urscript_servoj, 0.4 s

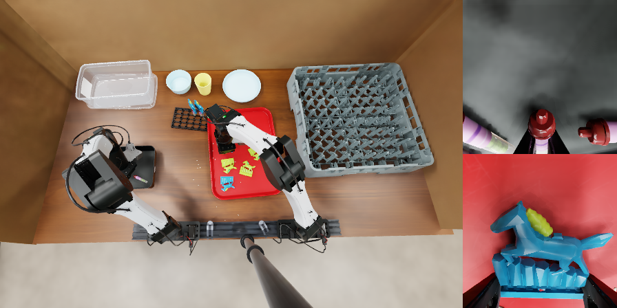R joints 38 134 105 -57 -8 115, 346 61 18, -4 16 -99, -97 -24 0, 54. L joints 37 115 71 -57 -15 58, 224 464 18, -29 11 -95, -39 -92 1, 9. Camera 29 30 895, 31 -1 -95, -2 -100 0
servoj([0.6654, 2.3374, 1.8312, -0.9866, -0.1429, 2.0001]) # right
rq_move(108) # right
servoj([0.6406, 1.9991, 1.2418, -0.9938, -0.2611, 1.0168]) # left
rq_move(229) # left

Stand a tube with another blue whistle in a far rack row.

servoj([0.6792, 2.1825, 1.6839, -0.8693, -0.1084, 1.9035]) # right
rq_move(146) # right
servoj([0.6592, 1.8589, 1.2730, -1.0697, -0.1916, 1.0803]) # left
rq_move(243) # left
